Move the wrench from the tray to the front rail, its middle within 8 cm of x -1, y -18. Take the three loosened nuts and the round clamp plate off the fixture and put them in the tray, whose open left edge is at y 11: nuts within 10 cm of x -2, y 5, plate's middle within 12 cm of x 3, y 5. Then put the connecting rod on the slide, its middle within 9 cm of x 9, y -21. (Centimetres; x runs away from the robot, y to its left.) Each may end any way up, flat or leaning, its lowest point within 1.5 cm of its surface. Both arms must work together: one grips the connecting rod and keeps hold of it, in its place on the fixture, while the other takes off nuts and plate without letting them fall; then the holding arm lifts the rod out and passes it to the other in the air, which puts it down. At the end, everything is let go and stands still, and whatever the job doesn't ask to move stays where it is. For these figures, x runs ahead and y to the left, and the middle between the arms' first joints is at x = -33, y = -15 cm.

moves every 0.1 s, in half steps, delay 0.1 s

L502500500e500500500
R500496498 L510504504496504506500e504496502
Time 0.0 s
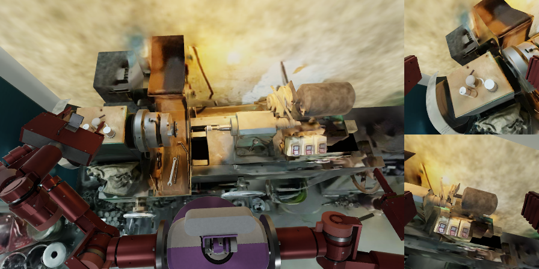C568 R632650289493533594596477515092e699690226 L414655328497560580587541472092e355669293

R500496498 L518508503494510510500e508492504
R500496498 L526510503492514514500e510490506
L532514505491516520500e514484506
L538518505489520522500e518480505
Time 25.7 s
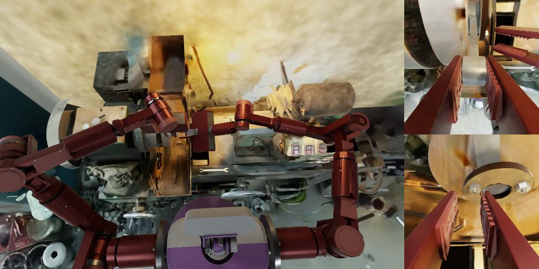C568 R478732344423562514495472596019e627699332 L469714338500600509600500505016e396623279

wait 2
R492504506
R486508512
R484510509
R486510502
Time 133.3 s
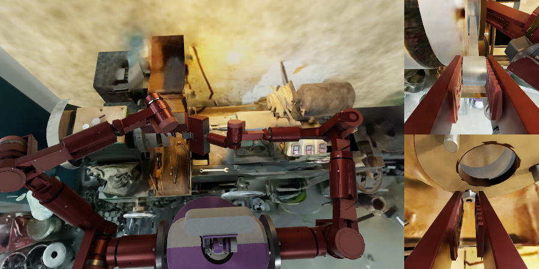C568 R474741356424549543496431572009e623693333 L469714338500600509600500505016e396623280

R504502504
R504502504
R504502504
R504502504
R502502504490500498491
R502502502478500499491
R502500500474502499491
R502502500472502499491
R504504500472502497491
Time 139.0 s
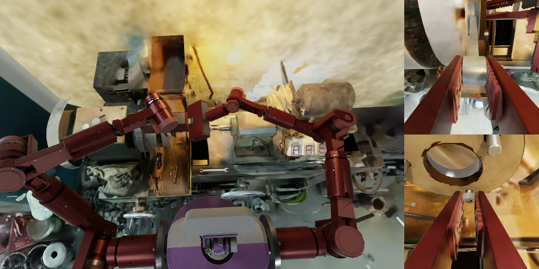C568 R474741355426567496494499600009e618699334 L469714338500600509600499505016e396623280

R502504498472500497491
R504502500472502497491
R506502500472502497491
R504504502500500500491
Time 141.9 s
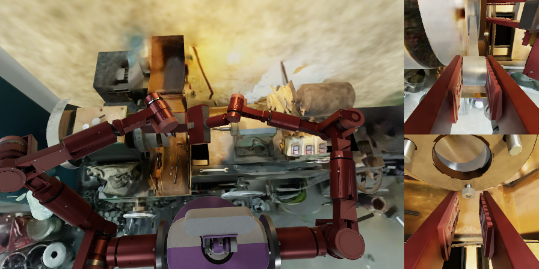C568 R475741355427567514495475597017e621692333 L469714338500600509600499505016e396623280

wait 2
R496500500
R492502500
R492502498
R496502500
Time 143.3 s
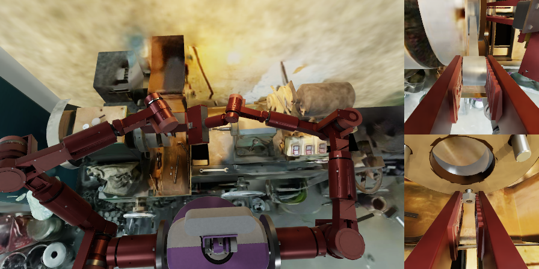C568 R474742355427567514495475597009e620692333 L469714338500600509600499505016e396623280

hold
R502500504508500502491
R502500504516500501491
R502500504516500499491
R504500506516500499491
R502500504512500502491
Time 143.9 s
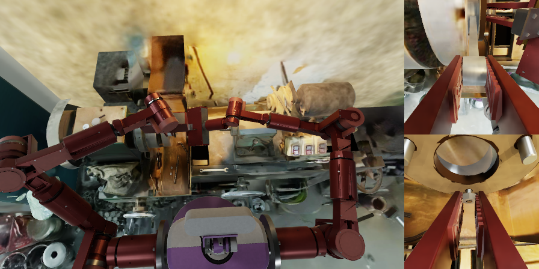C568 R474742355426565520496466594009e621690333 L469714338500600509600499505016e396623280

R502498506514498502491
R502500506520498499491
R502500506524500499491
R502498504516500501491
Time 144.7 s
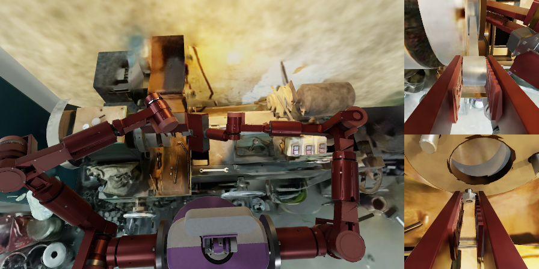C568 R474741356425555536496442581009e622686332 L469714338500600509600499505016e396623280

R502500506532500501491
R502500504520498501491
hold
R502500504
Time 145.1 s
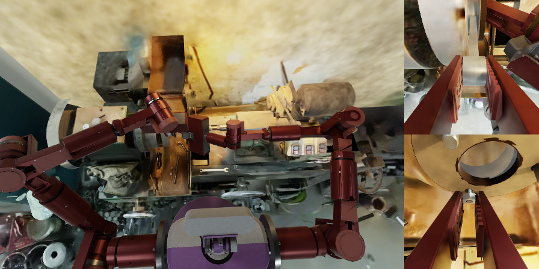C568 R474741356424549543496431572009e622687332 L469714338500600509600499505016e396623280

R502502504
R502502504
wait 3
R502500502490502498491
R502500500478502497491
R502500500474502497491
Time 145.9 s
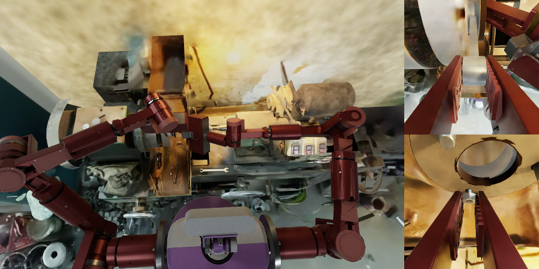C568 R474741356424551540495434575009e622686332 L469714338500600509600499505016e396623280

R502500500474500499491
R502502500472500499491
R502504500472502499491
R502502500472502499491
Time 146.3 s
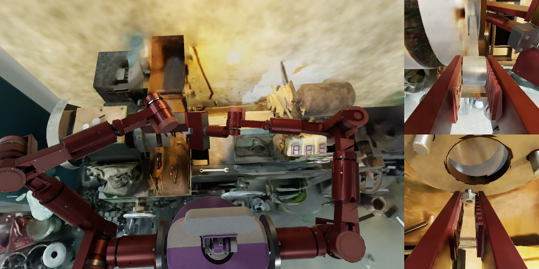C568 R474742356425560529494451587009e622685332 L469714338500600509600499505016e396623280

R502502500472502499491
R502502500472502499491
R504502500472502499491
R504502498472502499491
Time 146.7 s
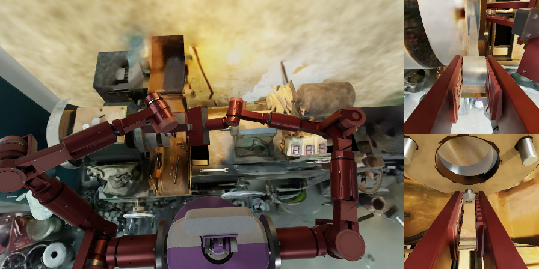C568 R474742355426565516494469595009e621689333 L469714338500600509600499505016e396623280

R502502498472500499491
R502502500472500499491
R502502498472502497491
R502502498472502497491
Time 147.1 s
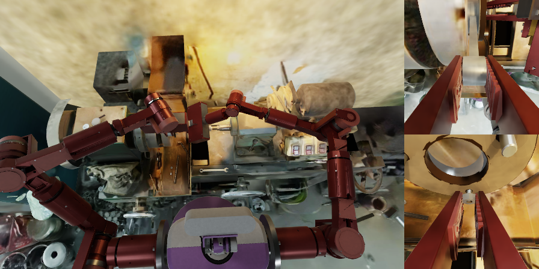C568 R474742355426568503494489599009e619695333 L469714338500600509600499505016e396623280

R502502498472502499491
R502502498472500499491
R502502500472500499491
R504502500474502497491
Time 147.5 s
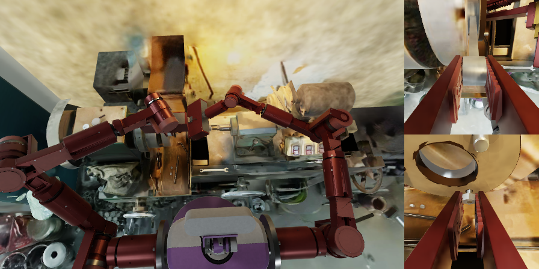C568 R474742354427568489494510599009e615699334 L469714338500600509600499505016e396623280

R504502500474502497491
R502500502498500500491
R502502504524500501491
R504502506534500501491
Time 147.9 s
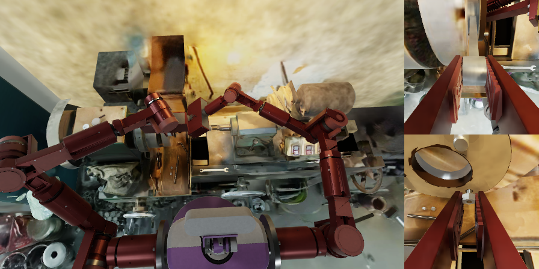C568 R474742354427567484495518598009e614700334 L469714338500600509600499505016e396623280

R504500506534500501491
R504500506534500501491
R504500506536498501491
R504500506536498501491
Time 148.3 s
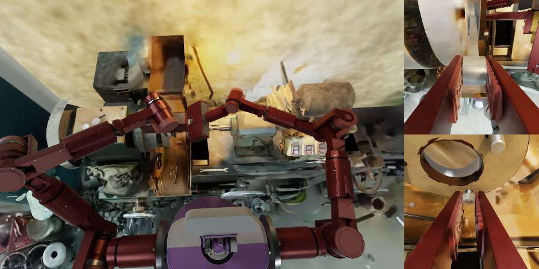C568 R474742355426568501495493600009e619695333 L469714338500600509600499505016e396623280

R504500506534500501491
R504500506534500501491
R504500506534500501491
R502500506534500499491
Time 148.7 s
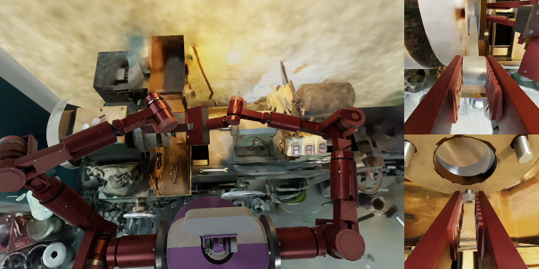C568 R474741355425564518495468595009e622688332 L469714338500600509600499505016e396623280

R502500506536500499491
R504498506536500501491
R504496506534498501491
R502500506534498501491
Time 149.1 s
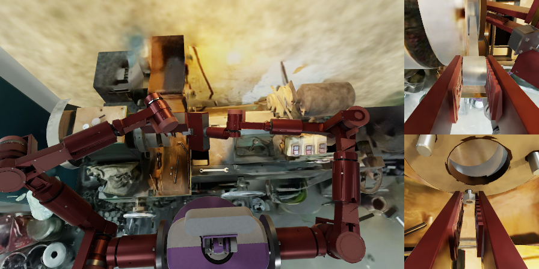C568 R474741356424556534496445583009e622683331 L469714338500600509600499505016e396623280

R502502506536500501491
R502500504510500498491
R502502500482500497491
R502500502472502499491
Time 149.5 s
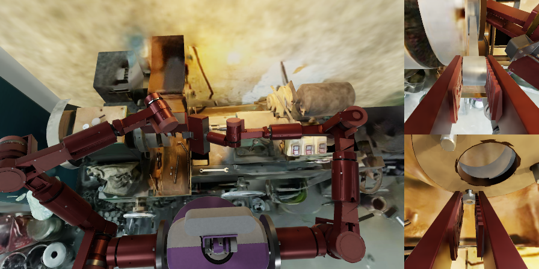C568 R474741356424551540495434575009e621683332 L469714338500600509600499505016e396623280

R502502502472502499491
R504502500472502499491
R504502500472502499491
R504504500472502499491
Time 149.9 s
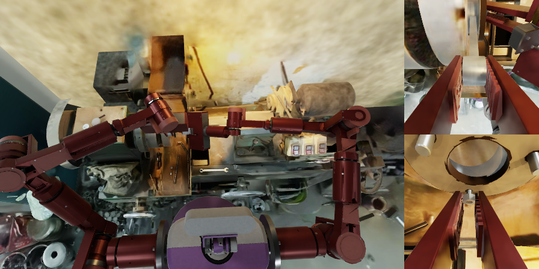C568 R474741356425559529494451587009e621681331 L469714338500600509600499505016e396623280

R504504500472502497491
R504504500472502497491
R504504500472502499491
R502502500472502499491
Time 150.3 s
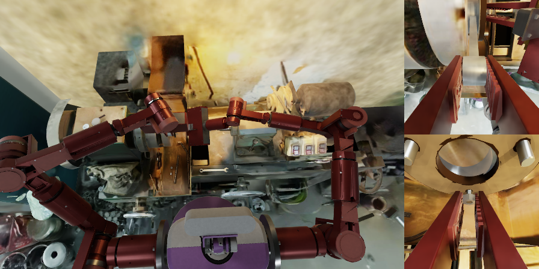C568 R474741355426565516494469595009e621686332 L469714338500600509600499505016e396623280

R502504498472500499491
R504504498472500499491
R504502500472502497491
R504502500472502497491
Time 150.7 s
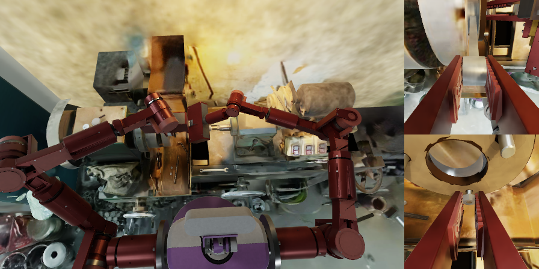C568 R474741355426567503494490599009e619692333 L469714338500600509600499505016e396623280

R502504498472500499491
R502504498474500499491
R504502498474502497491
R504502500472502497491
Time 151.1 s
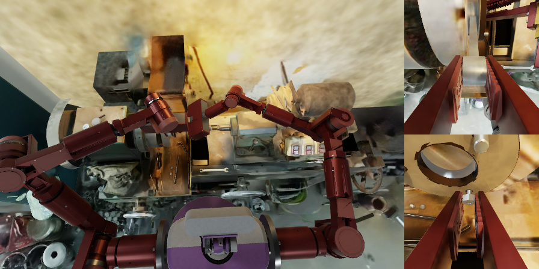C568 R474741354427567489494510599009e616697334 L469714338500600509600499505016e396623280

R504502500472500497491
R504502500484500499491
hold
R504502502
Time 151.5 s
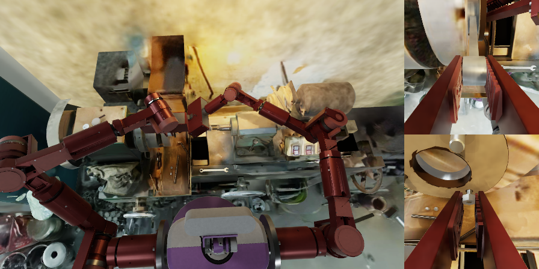C568 R474741354428566479494524597009e613700334 L469714338500600509600499505016e396623280

R504502502
R504502502
R504502502
hold
R504502502
R504502504514500500491
R504502506530500501491
R504500506534500501491
R504500504534500501491
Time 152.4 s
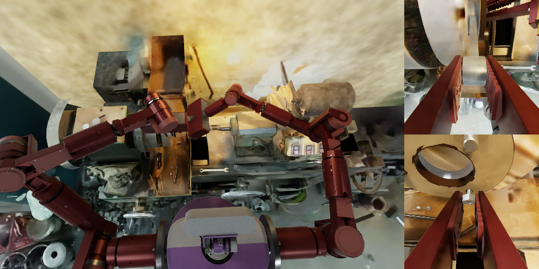C568 R474741354427567488495512599009e616697334 L469714338500600509600499505016e396623280

R504502504534500501491
R504502506534498501491
R504502506536498499491
R504500506536500499491
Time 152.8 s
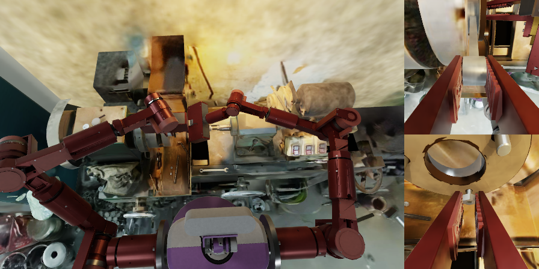C568 R474741355426567505495487599009e620691333 L469714338500600509600499505016e396623280

R504500506534500501491
R504500506534500501491
R504500508536500501491
R504500506536498501491
